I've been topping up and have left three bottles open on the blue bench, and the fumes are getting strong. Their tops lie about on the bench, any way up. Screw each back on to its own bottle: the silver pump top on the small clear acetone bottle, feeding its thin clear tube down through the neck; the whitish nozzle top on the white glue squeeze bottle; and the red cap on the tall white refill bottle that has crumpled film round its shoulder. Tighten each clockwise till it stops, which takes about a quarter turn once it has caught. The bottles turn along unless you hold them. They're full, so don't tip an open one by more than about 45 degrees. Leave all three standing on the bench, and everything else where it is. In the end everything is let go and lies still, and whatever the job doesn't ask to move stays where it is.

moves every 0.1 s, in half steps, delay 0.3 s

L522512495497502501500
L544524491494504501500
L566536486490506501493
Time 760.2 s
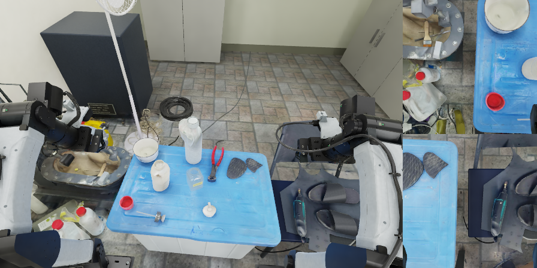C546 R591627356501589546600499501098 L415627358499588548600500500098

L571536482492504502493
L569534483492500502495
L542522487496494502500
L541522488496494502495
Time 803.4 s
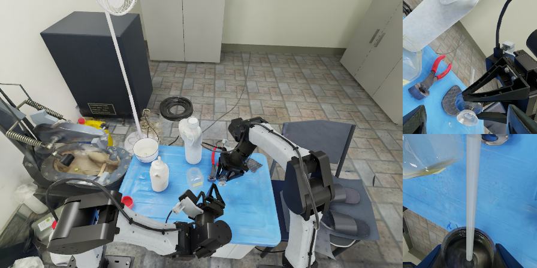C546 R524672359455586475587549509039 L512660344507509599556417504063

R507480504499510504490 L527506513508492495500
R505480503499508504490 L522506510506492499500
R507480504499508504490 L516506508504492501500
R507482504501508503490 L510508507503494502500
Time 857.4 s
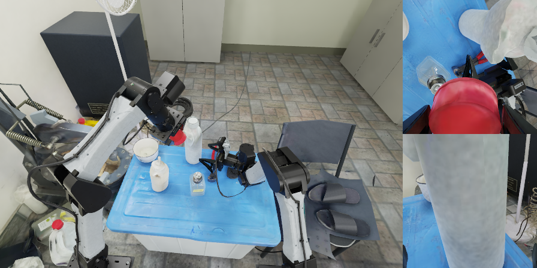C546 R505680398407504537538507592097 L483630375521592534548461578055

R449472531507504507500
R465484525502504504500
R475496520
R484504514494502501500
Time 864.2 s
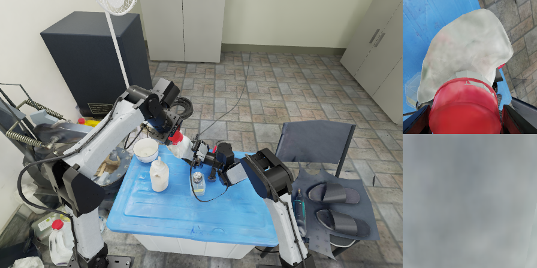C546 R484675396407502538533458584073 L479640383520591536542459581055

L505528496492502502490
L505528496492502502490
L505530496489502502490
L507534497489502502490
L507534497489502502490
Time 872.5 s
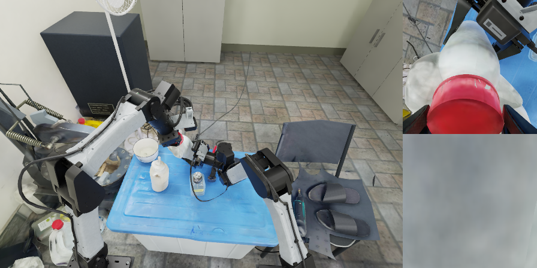C546 R484675397407502538534458584073 L481643382524590535534527410055

L497504498502512508500
L497502501503510507500
L498502499501506506500
hold
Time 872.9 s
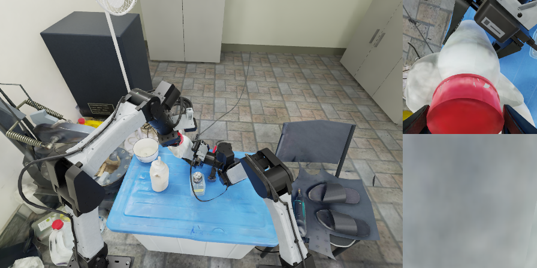C546 R484675397407502538534458584073 L480644382523591535530528409055

hold
L500500500498492496500
L502500501496492495500
L502502501496492495500
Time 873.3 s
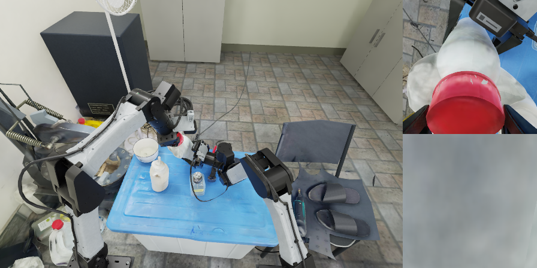C546 R484675396407502538534458584073 L480644382522591536522531408055

L502500501495488492490
L503498499495484490490
L503498499495480490514
L504496501494478487513
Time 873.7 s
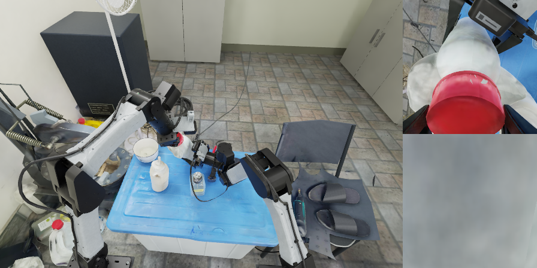C546 R484675396407502538534458584073 L480644382522591536521531407055

L501484498494476484509
R501502510497508501490 L507446500502470475500
R503502514494510501490 L507410497508466469512
R504502517493510503490 L505390492510466466512
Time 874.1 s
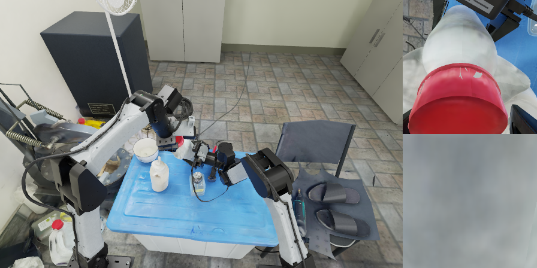C546 R484675395406501534530457585073 L478649380516594530515528405067

R506500520487510506490 L507394493510466466507
R508500524485510509490 L506410494507466467500
R512500529478508512490 L510426499507466467500
R514500530476506515490 L514438504507466467500
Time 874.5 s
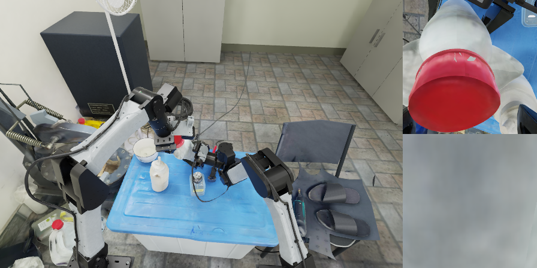C546 R484675395406501534530458585073 L476645378514595529513527405078

R514502533473506516490 L517444506507466467500
R515502531475506517490 L518444512508464465500
R515502531475504517490 L518442512508464465500
R515502531476504518490 L520448510508466465500
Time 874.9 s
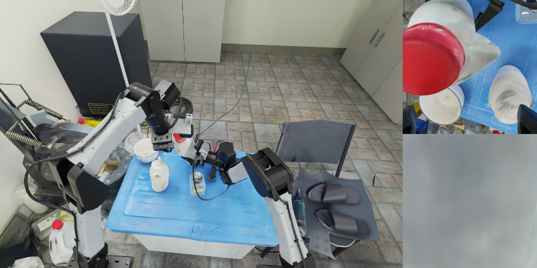C546 R486675397407500536534468589073 L475642376513595528513526404079

R515504531476504518490 L517458506505468470500
R514504530477504516490 L511468502504470476500
R513504528481504514490 L504476501500474481500
R511504524485502512490 L500482500500478486500
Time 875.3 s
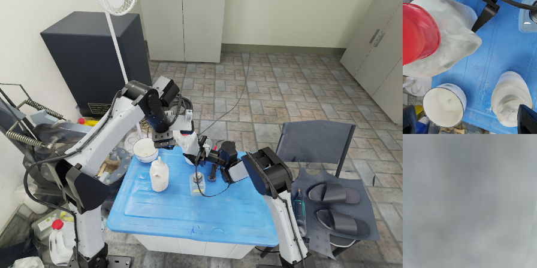C546 R487675400407498537536482591073 L477639377517594531516528405079

R509502520492502509490 L499492502497480491500
R506500516496502507490 L496500502496484495500
R505500515 L496504502497488498500
R503500514 L497506501497492501500
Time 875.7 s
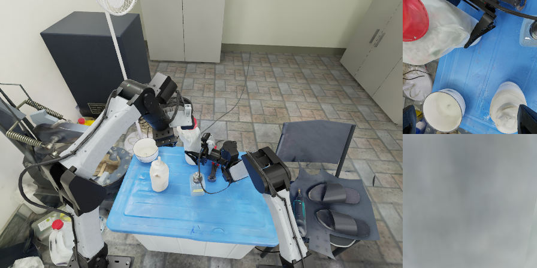C546 R489676403408496538538497592073 L478635378523591534524529407079

R503500514 L497506501
R501500513 L497506501
R501500513501504503525 L497506501
R502500511502504501525 L497506501
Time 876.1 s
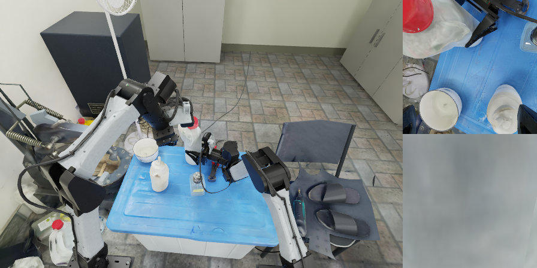C546 R490676404407495538538500593073 L478634378524591535531527409079

R502500511502506501523 L497506501
R501466513514506504500 L497506501
R501438513523506508500 L500506500
R501436513523506508500 L500506500
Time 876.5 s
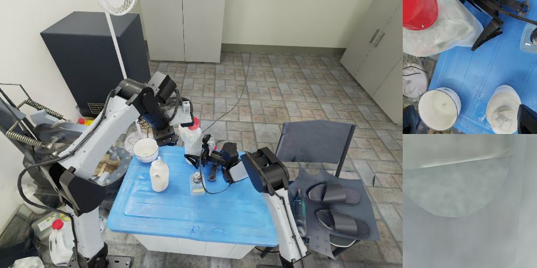C546 R490682404407500537537507593096 L478634378524591535532527409079

R501438510523504508500 L500506500
R502446508520504506500 L501506498
R502454504517502504500 L501506498
R514466497512502503500 L501506498
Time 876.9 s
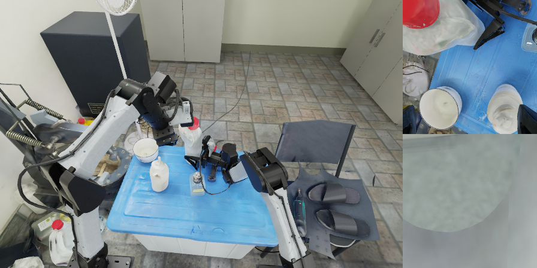C546 R490683404407500537537507593097 L478634378523591536532528409079

R528482490506500502500 L500506500
R549498479 L500504500
R559514472
R564514475
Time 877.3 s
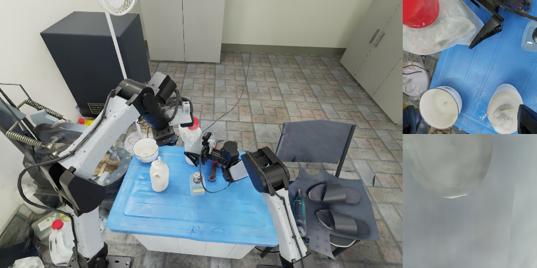C546 R490675405408494538538500592097 L478634378522591536532528409079

R550510478
R537508476
R528510475497494498500
R529512478494496498500
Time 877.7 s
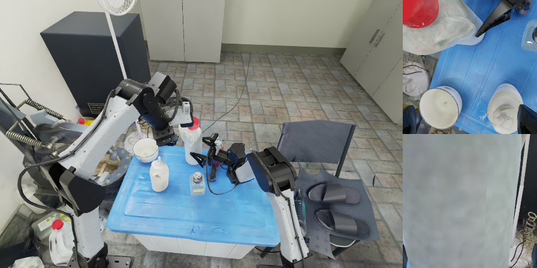C546 R498674402409493540540499592097 L478634378522591536531528409079

R527516480492496497500
R525516483492496497500
R525516483492496497500
R521516485492496497500
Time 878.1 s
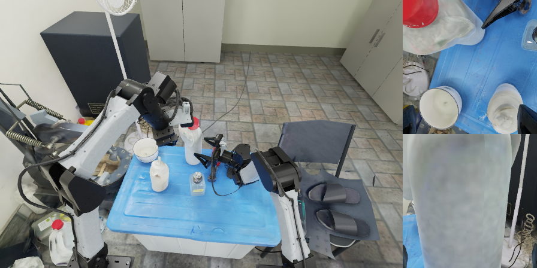C546 R502672400408492539540498592097 L478634378522591535531528409079

R521518485491496496500
R519518486489496498500
R513520487489496498500
R511522490489498498500
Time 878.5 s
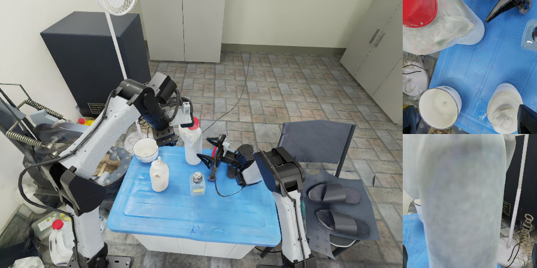C546 R504671399408492539540497592097 L478635378522591535531528409079

R508524491489498498500
R508524491489498498500
R508524491489498498500
R507522493491498499500
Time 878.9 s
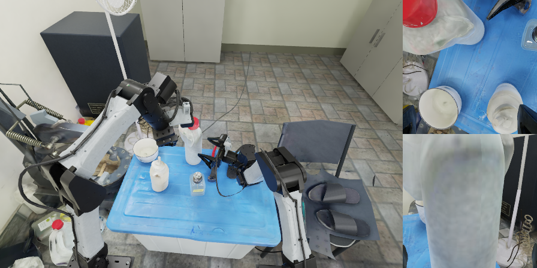C546 R505671399408492539539497592097 L478635378522591535531528409079

R505516496494498498500
R504512498
R501510498
R500510500
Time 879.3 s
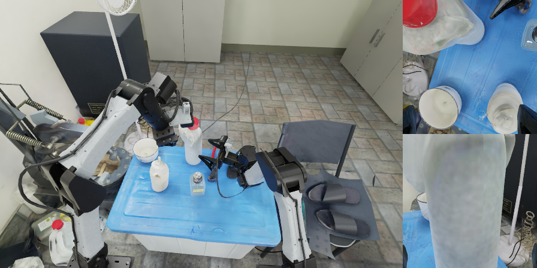C546 R506672398408493539539499592097 L478635378522591535531528409079

R500508500
R500508500
R499508502
R499508502
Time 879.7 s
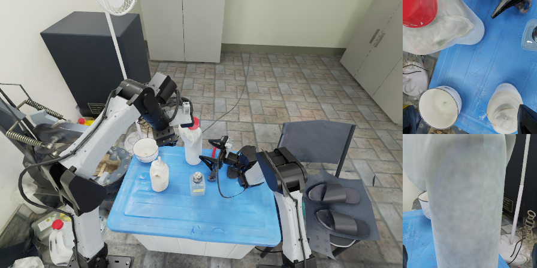C546 R506673397408493538538499592097 L478635378522591535531528409079

R500506500
R500506500
R500504500
R500504500
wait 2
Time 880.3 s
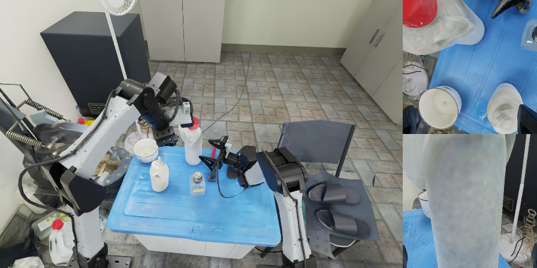C546 R506673397408494538538500592097 L478635378522591535531528409079

hold
hold
hold
hold
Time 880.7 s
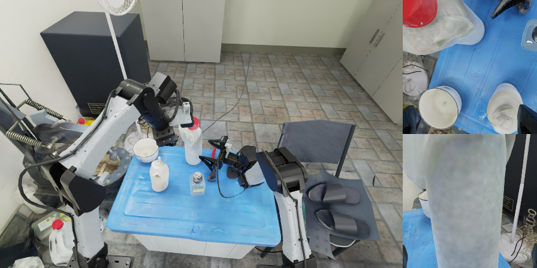C546 R506673397408494538538500592097 L478635378522591535531528409079

hold
hold
hold
hold
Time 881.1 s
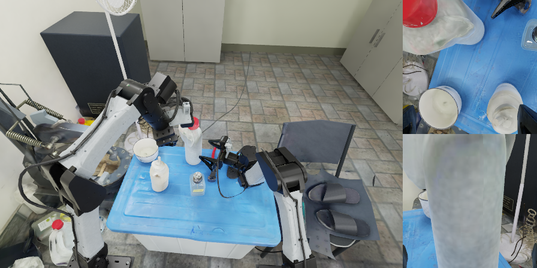C546 R506673397408494538538500592097 L478635378522591535531528409079

hold
hold
hold
hold
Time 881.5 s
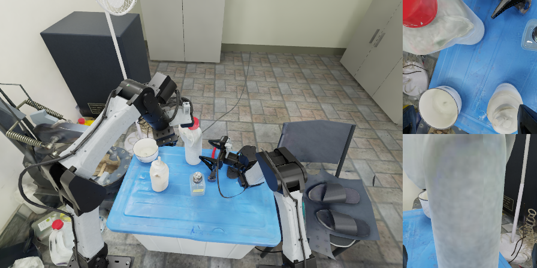C546 R506673397408494538538500592097 L478635378522591535531528409079

done
